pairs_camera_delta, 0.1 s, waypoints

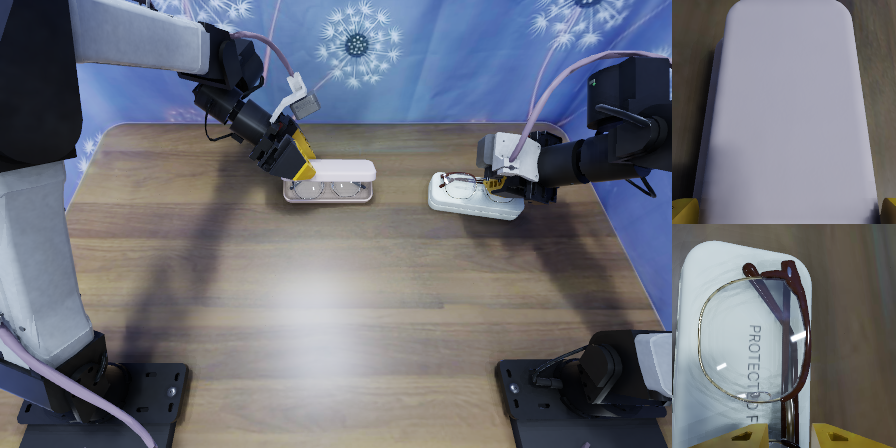R 256 -78 527, -45 1 89, 11 -99 7, 14. L -46 -102 544, 78 52 36, 6 51 -86, 63. Camera 498, 0 -48 -87

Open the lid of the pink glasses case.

R: position x=+0 y=+0 z=+1 rotation rx=+0.1 ry=+0.2 rz=+0.0 grip=-1 | L: position x=+1 y=-13 z=-3 rotation rx=-2.9 ry=+3.7 rz=-2.2 grip=-5
